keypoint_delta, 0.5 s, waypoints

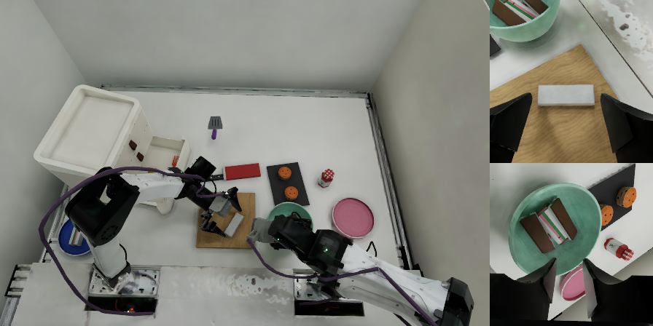R 163 845 237, -16 82 55, 15 -53 83, 33. L -27 902 271, 78 42 -46, -51 0 -86, 90. Camera 963, 2 88 47, 100 -2 0

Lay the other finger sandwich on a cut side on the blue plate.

R500500500500503496501498504 L507518499496506498499506506
